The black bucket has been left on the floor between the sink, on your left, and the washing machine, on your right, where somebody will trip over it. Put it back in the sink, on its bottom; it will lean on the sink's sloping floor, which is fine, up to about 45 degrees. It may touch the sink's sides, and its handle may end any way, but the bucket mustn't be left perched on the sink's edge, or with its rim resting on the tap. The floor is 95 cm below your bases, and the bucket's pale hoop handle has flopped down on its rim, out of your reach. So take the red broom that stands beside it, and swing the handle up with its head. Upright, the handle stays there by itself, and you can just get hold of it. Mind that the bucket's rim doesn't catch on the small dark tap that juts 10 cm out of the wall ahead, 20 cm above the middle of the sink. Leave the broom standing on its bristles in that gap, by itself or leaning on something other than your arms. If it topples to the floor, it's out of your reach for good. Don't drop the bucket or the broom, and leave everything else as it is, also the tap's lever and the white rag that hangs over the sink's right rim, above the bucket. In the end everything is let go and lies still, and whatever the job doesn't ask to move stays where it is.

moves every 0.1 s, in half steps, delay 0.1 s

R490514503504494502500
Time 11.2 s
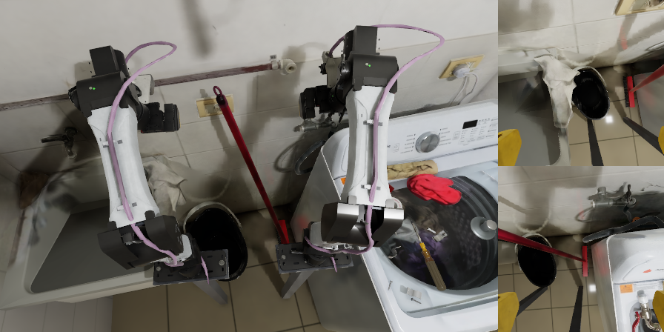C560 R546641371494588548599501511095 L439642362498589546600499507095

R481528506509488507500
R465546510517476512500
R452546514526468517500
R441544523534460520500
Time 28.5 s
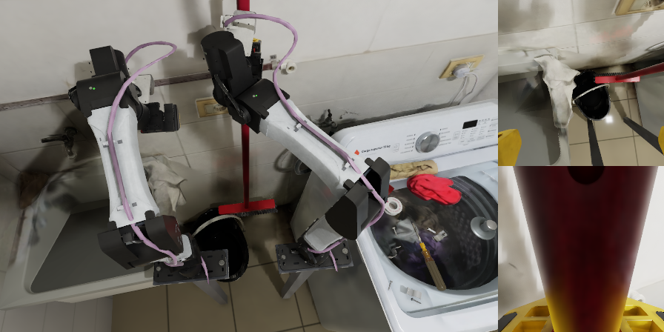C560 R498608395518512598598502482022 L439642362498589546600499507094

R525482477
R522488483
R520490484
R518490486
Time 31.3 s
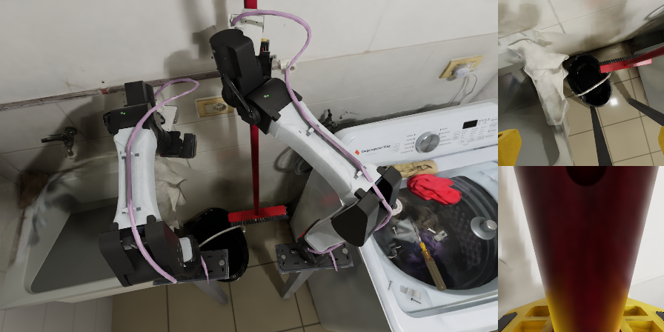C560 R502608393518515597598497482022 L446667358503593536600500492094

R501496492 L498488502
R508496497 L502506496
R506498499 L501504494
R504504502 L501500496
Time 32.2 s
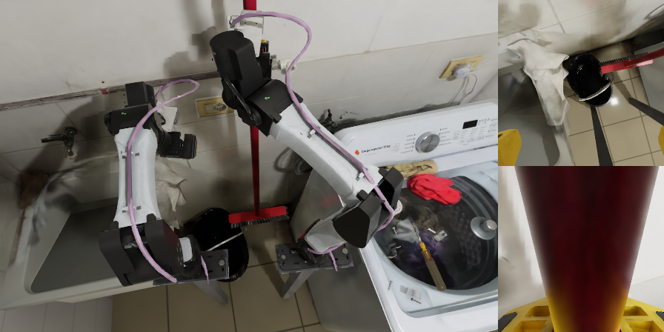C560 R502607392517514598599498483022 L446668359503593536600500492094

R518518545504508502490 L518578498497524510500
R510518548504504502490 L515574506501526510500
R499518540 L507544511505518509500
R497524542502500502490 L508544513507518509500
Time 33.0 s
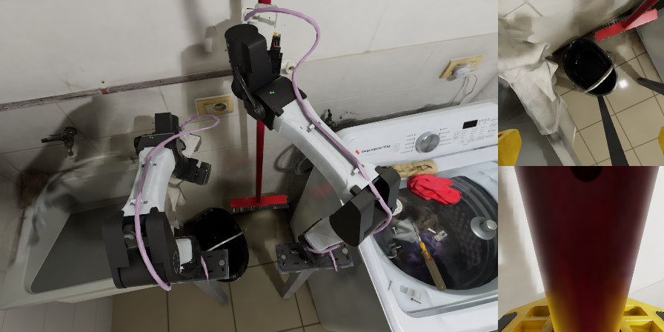C560 R509607399524510597597501476022 L452692355504596528596504472094

R505556541 L506562513503520508500
R513564544500498502490 L511582507499524510500
R510552534 L507562507497520508500
R507552527500498500490 L506558513501520508500
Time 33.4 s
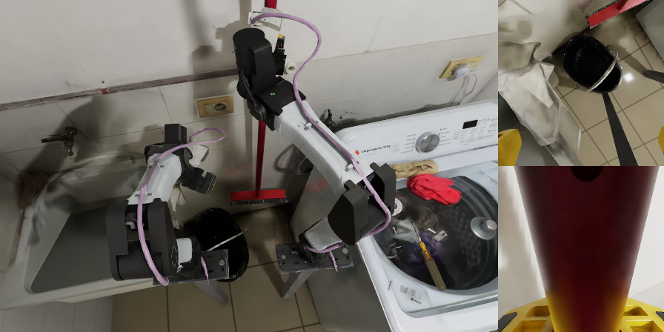C560 R513612403526508596597503474022 L454705353504597524592506462094

R505556525 L506562515503520508500
R509564525502498502490 L509582507499522510500
R508546519 L505562505499518508500
R502544514505496505490 L503558510501518508500
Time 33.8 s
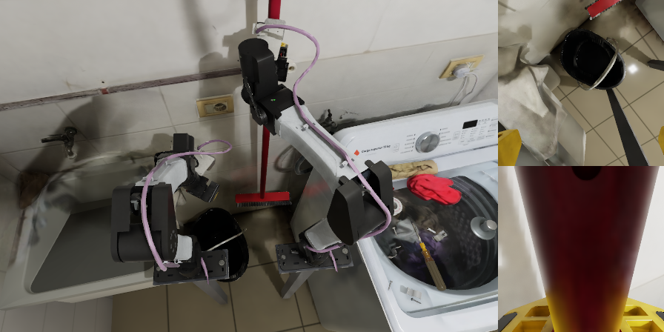C560 R515620406527509596596501473022 L455715353503597522589508454094

R497548510505496505490 L504562517505520509500
R497558510507496507490 L507582509501522510500
R497540508507496507490 L505564505499518508500
R497540506507496507490 L503560510501518508500
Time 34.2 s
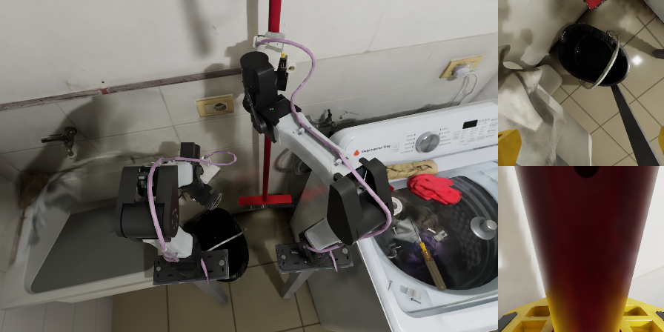C560 R515629406527509596596500473022 L456728351502598518583509445094

R497544506507496507490 L502562518505520507500
R497558506507496507490 L505584509501522508500
R497544508505496507490 L504564502499518506500
R497546508505496507490 L505560509503520506500
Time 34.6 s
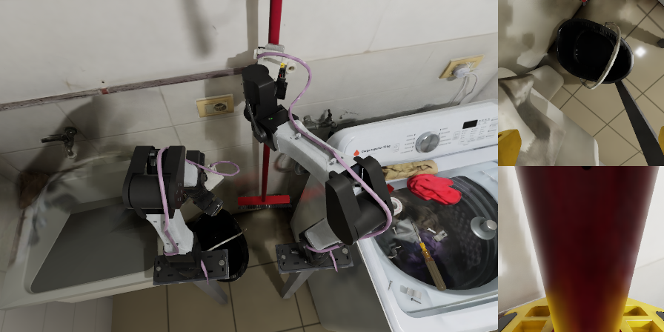C560 R515635406527508596596501473022 L457737351501599517579510439094

R495552509505496507490 L506564517505520507500
R495568509505496507490 L507584509501522508500
R495554511505498507490 L504566501499518508500
R492556513505496507490 L503560508501518508500
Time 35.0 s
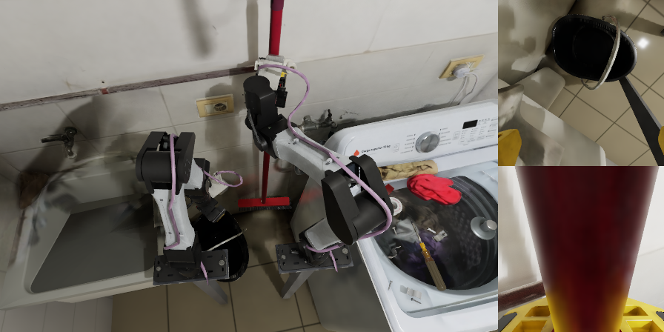C560 R515642405527507596596501473022 L458749351500599515573510432094

R494560513505496507490 L504564515503520508500
R495572511505498507490 L505586507499522508500
R495556511505498509490 L503564506499518506500
R495556509505496509490 L505562511503518506500
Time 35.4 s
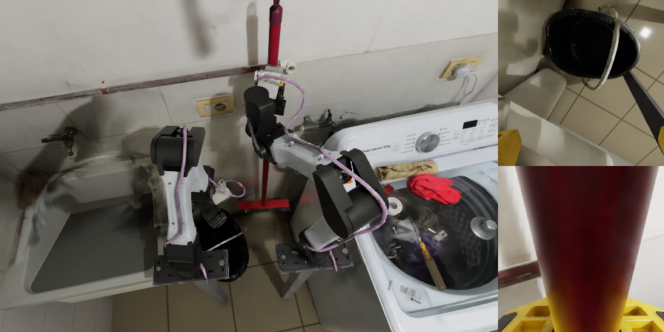C560 R515650406527507596596501473022 L459760350498599512566511426094

R495560507505496509490 L506566515503518506500
R495572507505496509490 L507588507501520506500
R493558509505496509490 L502566498499514506500
R492558503503494508490 L502564496499514506500
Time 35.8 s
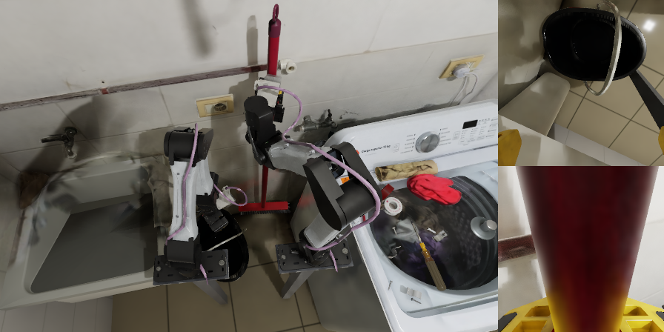C560 R515659406526507596596501474022 L459773350497599512559512420094

R490560499503492508490 L504570499499514506500
R488572496503490506490 L504590497497516506500
R488562498503490506490 L502568488495512505500
R482564496499484506490 L500566484497510506500
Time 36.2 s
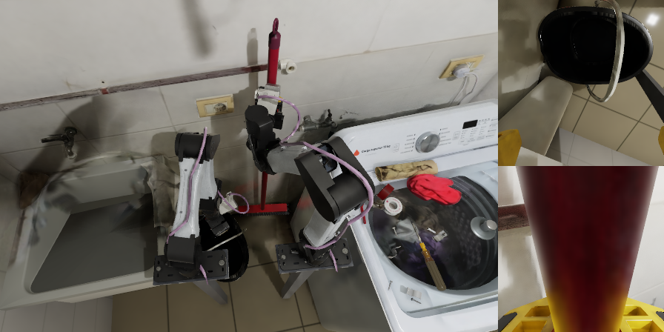C560 R515665405526507596597501474022 L460782351496599513554513417094

R475568491498478504490 L502570484498510504500
R470582486496474503490 L503592476495510505500
R471570490496478503490 L501568478494508503500
R477568487492474501490 L500566482498508504500
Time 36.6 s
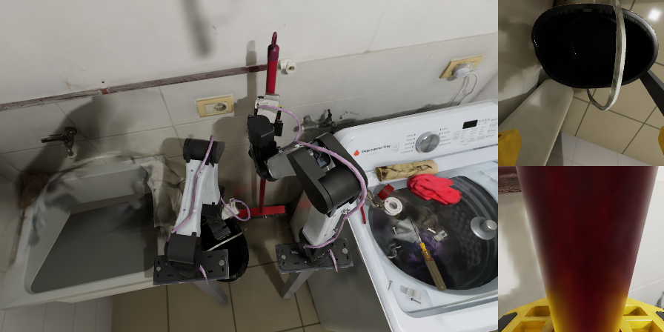C560 R513673404519508598598501481022 L461795350495599513550514415094

R484566484488470498490 L501572478496506503500
R488572480486466498490 L502592472496506503500
R490562487488472498490 L500568468494506503500
R496556487486470498490 L498566466494504503500
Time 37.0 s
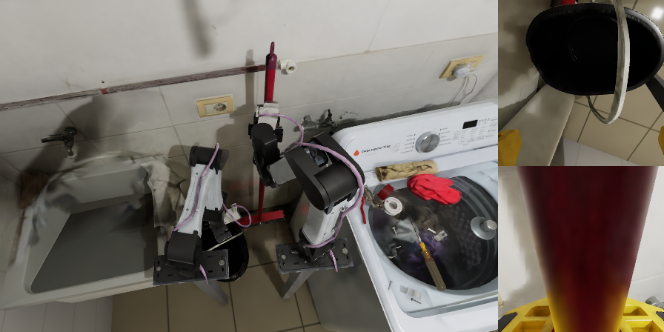C560 R513678402509510599600501491022 L462806349495599514548514414094

R496552485486466498490 L498572471496504503500
R500554482484464498490 L500590472496504503500
R495554479482458498490 L499590462494504503500
R485554476480452497490 L497582457491504505500
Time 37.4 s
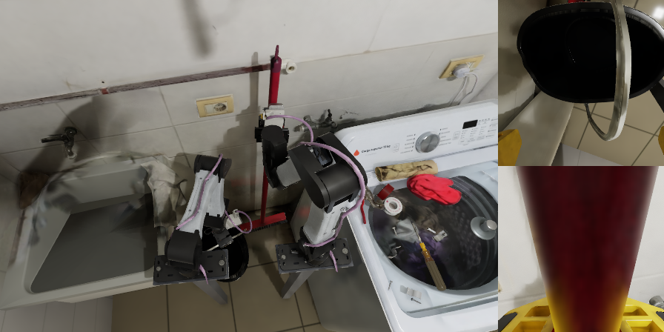C560 R515681401498513599600501502022 L463818348496599515547516413094

R481550477482460498490 L495556461492502503500
R475552479480458497490 L494530469492502503500
R468552480480454497490 L493512473492500503500
R474558485478454499490 L493510475492500503500
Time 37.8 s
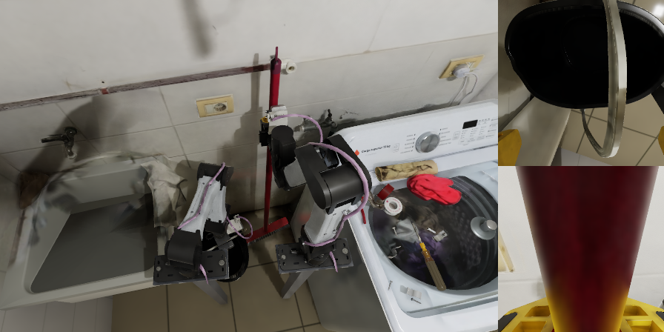C560 R514684401485516597599500515022 L463824347495599515546515412094

R476568485474454501490 L493510475492500503500
R478574485472460500490 L495510475492500503500
R479578487472466500490 L495508475494500503500
R481580490472472500490 L495508475494500503500
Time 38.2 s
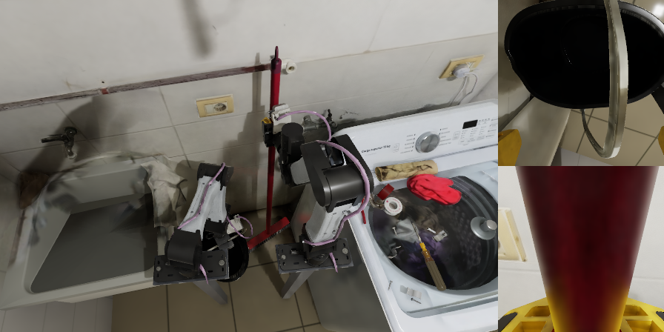C560 R514685401471519594595501530022 L463824347495599514546515412094

R485578490472476500490 L496504483
R489574491472480500490 L499502492
R491572491474484501490
R493576491472486500490
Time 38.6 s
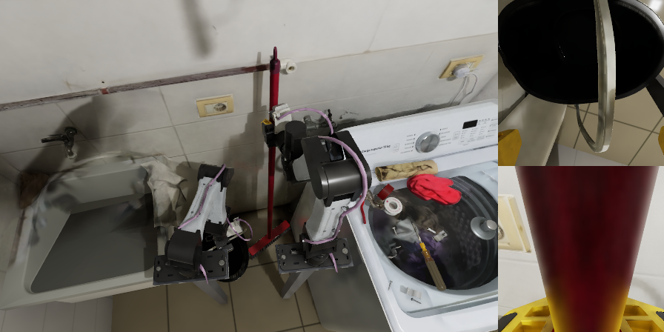C560 R514688402464522591593501536022 L462825344494599512545513412094

R494572487474488501490
R494570485474490501490
R492566481476490501490
R492566481476490501490
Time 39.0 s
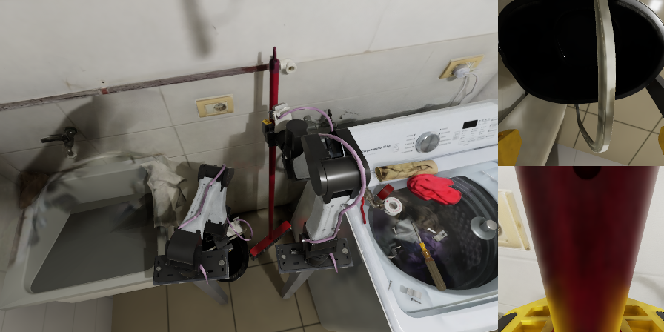C560 R514689403463523590593501538022 L462825344494599512546513412094

R492566483476490501490
R494564483476492501490
R496560483476494501490
R496550481478496501490
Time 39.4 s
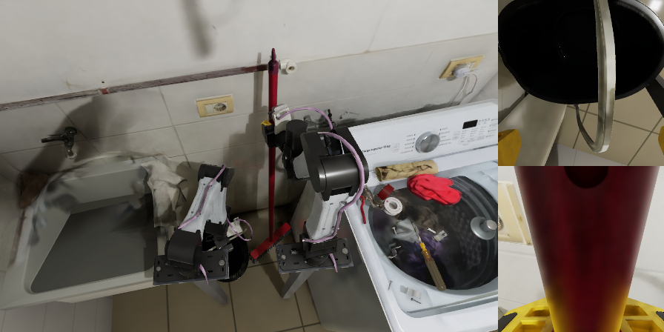C560 R513692403461525589592502540022 L462825344494599512546513412094

R498538484484496502490
R500528488488498502490
R501516492492500501490
R501506494
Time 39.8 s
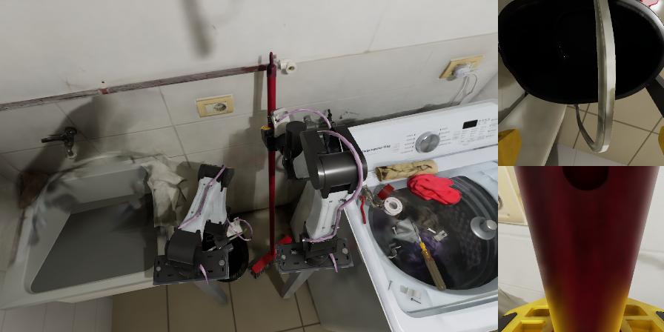C560 R512697402459531585591505542022 L462825344494599512546513412094

R501500496
R500496498
R500496498
R500494498
R500494498
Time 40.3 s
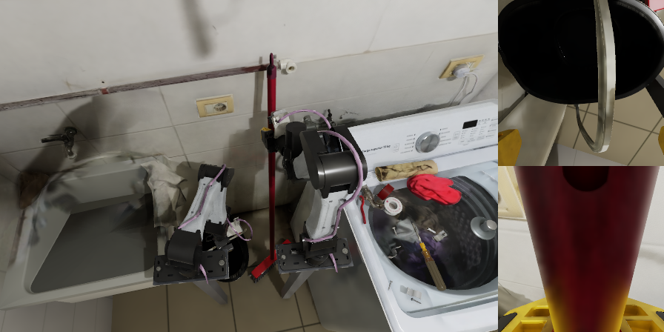C560 R513698401459533585591506542022 L462825344494599512546513412094

R502496500
R502496500
R502496500
R500494500
R500496500
R502496502
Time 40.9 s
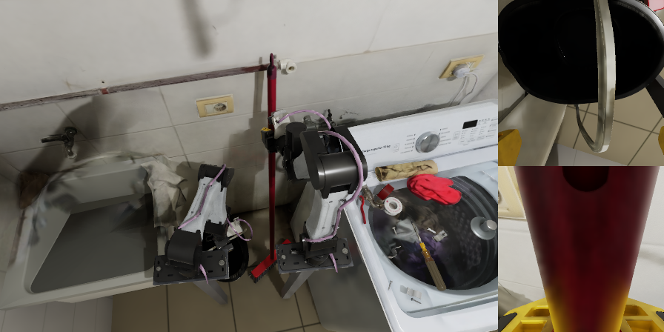C560 R513697401459532585591506542022 L462825344494599512546513412094

hold
hold
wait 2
R493506505504498501490 L496514499498502500500
R489510511506494501490 L494528499
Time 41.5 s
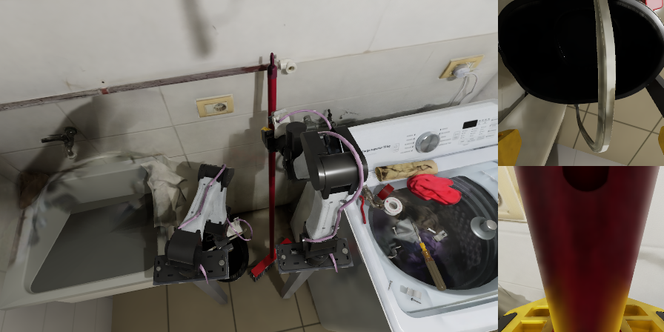C560 R513697401459532585591506542022 L462825344494599512546514412094

R486522514506494499490 L492538497498502502500
R486532516504492499490 L488544484494502503500
R484534516502492498490 L487544478491502505500
R484532514502492498490 L486544482494502503500
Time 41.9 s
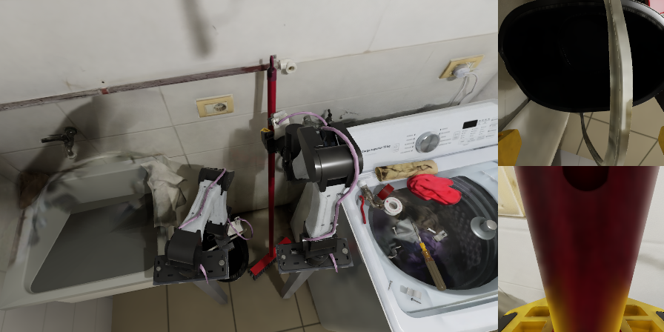C560 R513700402459532585591506542022 L463831347494599514545515412094

R485526510502492498490 L485542490496504503500
R485524508504492499490 L485542494497504506500
R485526504502492498490 L481536504501504506495
R488532502500492498490 L478530513503504506495
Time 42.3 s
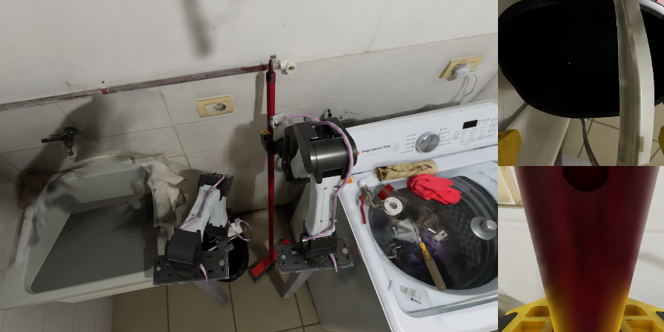C560 R512705403459533585591506542022 L462837348493599516544517412094

R488524500500492498490 L475518519503504506490
R488518500500492498490 L473512523505502507492
R488512500500494498490 L475506521503500504489
R488512500500494498490 L475506519503498504492
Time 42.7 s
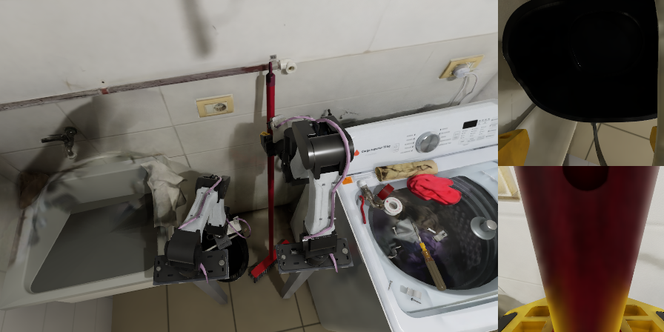C560 R512707403459533585591506542022 L459840353491598519544521413079

R488512500500494498540 L481506508502498502460
R488512500500494498540 L486506498500500502460
R488514498500494498535 L491504491498502502460
R493524493497496496506 L494504487498502502461
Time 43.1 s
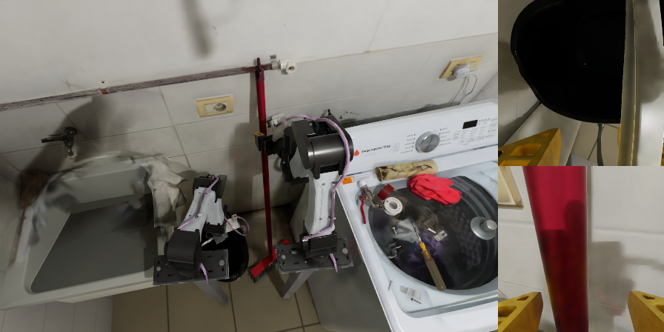C560 R511705404457530585590506543061 L458840356490597521545523413033

R497524490495496495500 L493504489498500502472
R501516492495498495500 L493504489498500502495
R503510494 L493504489498500502495
R504510497 L493504489498500502495
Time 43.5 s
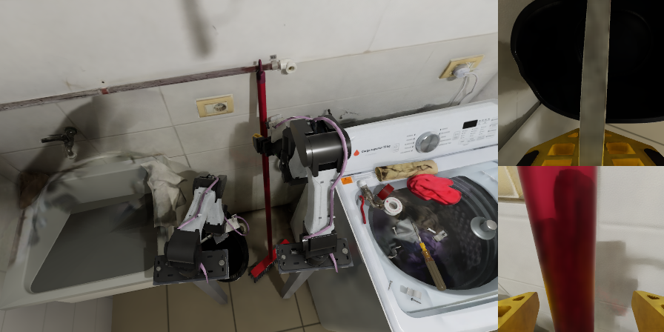C560 R510707404456531584589506545065 L458840356490597521544523413005

R513494479496500498529 L497480494
R521478464496500498529 L500458498502500502495
R528460455498502498515 L508430501500502502495
R533442462 L516406518500506502495
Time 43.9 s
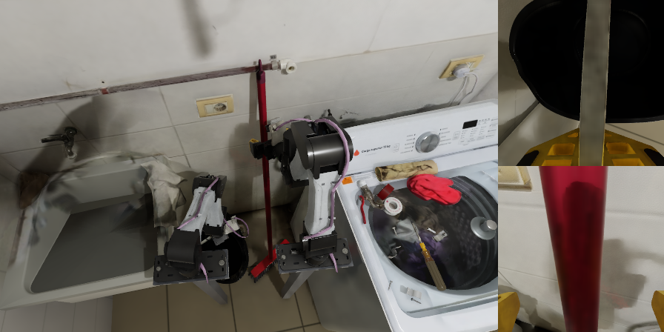C560 R511707400455534583589506546093 L457838352490598519545522413005

R532448470 L521402543506506501495
R538462469498508500500 L534400569512512500495
R544470469496510499500 L542398568510516499495
R550468468496514501500 L545396558508518499495
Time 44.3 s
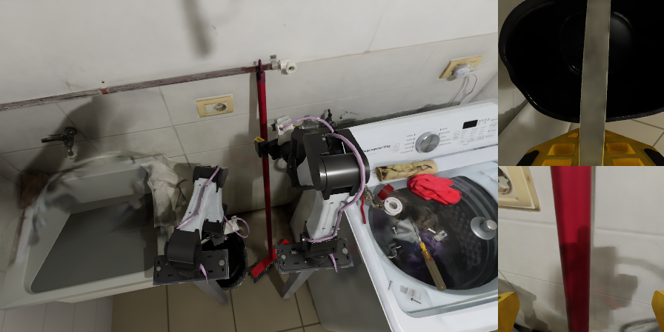C560 R516697394458531585590505543093 L459824349490598515540518410005

R539478479496512501500 L536422549506514499495
R549478480494516501500 L535422543506514499495
R563478482492524501500 L538418537504514499495
R581468478494532501500 L542400532502518498495
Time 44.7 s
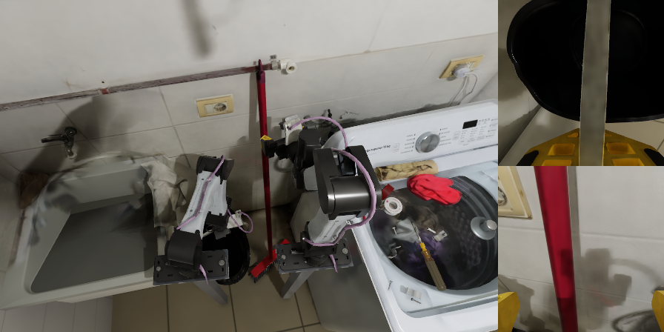C560 R523692392463531588593505537093 L463814352491598515534517408005

R563476484496526501500 L538420535502514498495
R565484484492528501500 L535418539504514497495
R571490483488530502500 L536414537504514497495
R587478479490536503500 L539396529502516498495
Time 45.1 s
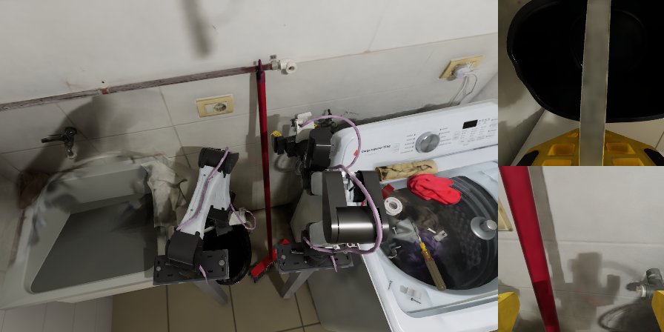C560 R532686390474531591596504526093 L466803352492599514527516405005

R567478484494530503500 L537418529502514498495
R566478486493530505500 L533418526502512498495
R570474489493532505500 L526414517500510498495
R586458489496538503500 L525396507496510499495
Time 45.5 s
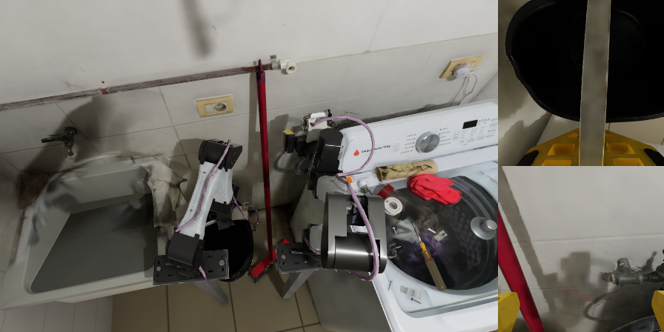C560 R542684387486534593599505513093 L470792354493599514521515403005

R567456494502530502500 L521416509498510500495
R567456492499530504500 L519418508498508500495
R572464487498532504500 L516414502496508499495
R587454485499536504500 L515396496494508501495
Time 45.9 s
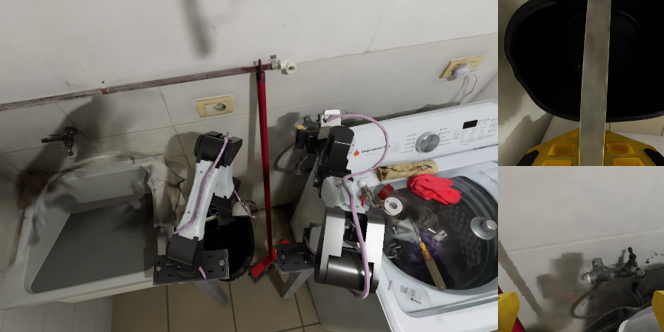C560 R550679386497533594600504502093 L471782354493599512518513403005

R568456489502530502500 L514416498496508499495
R566456488502530502500 L512418498496506499495
R568456487499530504500 L507416489494506501495
R583448484501536504500 L506398485494506501495
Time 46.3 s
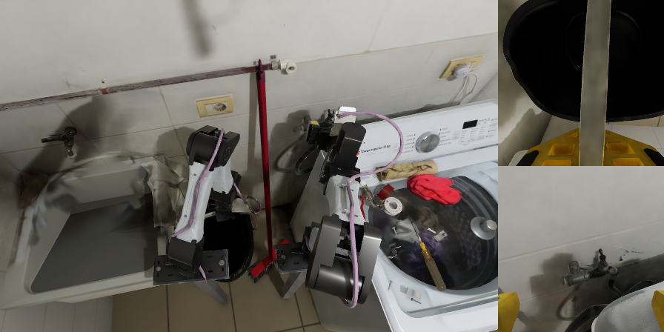C560 R560674385509534594599505489093 L471771352492599509515511402005

R566450486504530502500 L507414491496506501495
R552458486504524502500 L505416489494506501495
R546466486502522502500 L504414486494504501495
R552462486502524502500 L503398480494506501495
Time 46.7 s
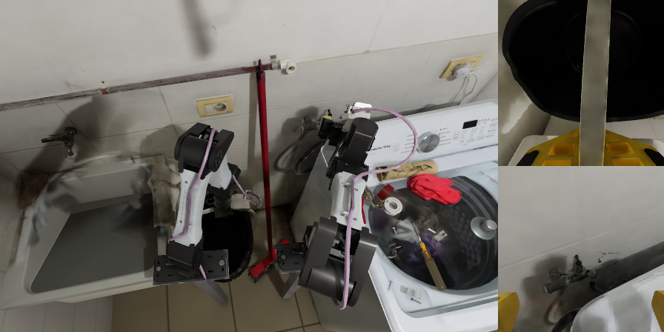C560 R569670383521535591597505476093 L471757351492599508514509401005

R542460489504520501500 L502416482494504501495
R529468492506516501500 L502418482494504501495
R519476492504512501500 L503416480494504501495
R515478494504510501500 L503400480494506501495
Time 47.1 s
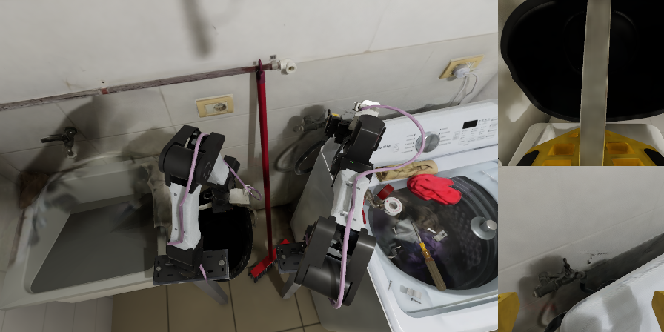C560 R573667383525535590596505472093 L471747351492599508513509401005

R515478494506510501500 L503416480494506501495
R515476496506508501500 L502416482494506501495
R513476496506508501500 L504412484494506501495
R510480497504506501500 L504396484494506501495
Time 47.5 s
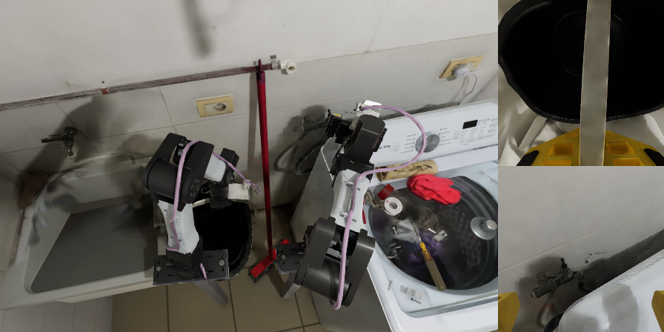C560 R574666382528535590595506469093 L471734350492599508511509401005

R504490499 L504412484496506501495
L504412486496506501495
R500504500 L504408486498506502495
L503392490
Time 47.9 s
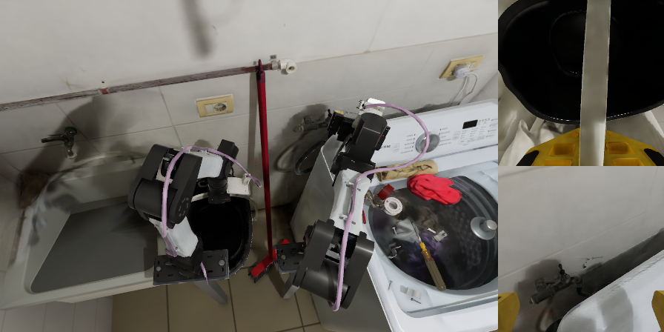C560 R575664382529534590594506467093 L471725350492599507510508401005

L503406490
L503406492502504500495
L503404492504506501495
L504388497506506501495
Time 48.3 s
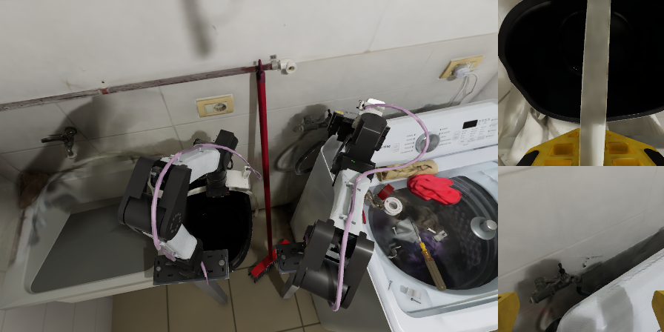C560 R575665382529534589594506467093 L472714351493599507509508401005

L504400497506506501495
L502400496508506499495
L501398492512506500495
L501384492514506500495
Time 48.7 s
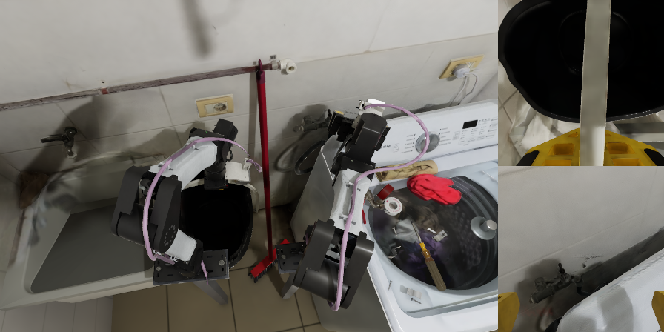C560 R575665382529534589594506467093 L472701351493599509506509401005

L502400496516506500495
L502396498518506500495
L499394496520506501495
L497380494524506499495
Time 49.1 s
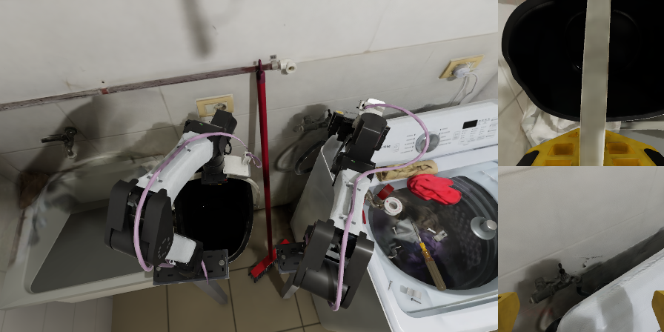C560 R575664382529534589594506467093 L473691351494599512504512401005

L497398496524506499495
L499396494528506500495
L497394490528506500495
L498380488530506500495
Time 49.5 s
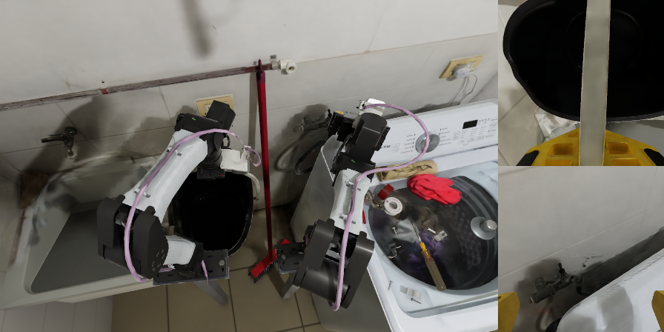C560 R575665382529534589594506467093 L473680350495598519502519402005

L495396491528504500495
L493396489533506498495
L492394483534506498495
L491380479536506499495
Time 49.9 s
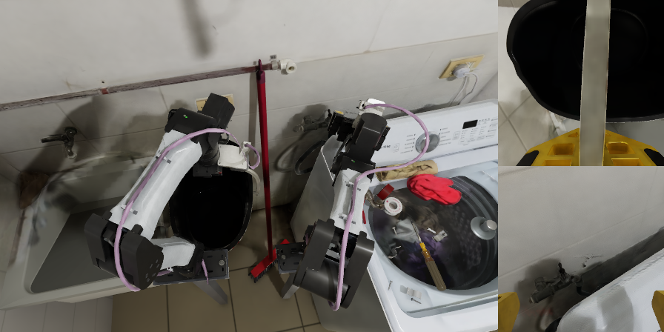C560 R575665382529534589594506467093 L472669347495597525499525403005

L492394487534504498495
L487392488538504499495
L485390488540504499495
L486376484545504498495
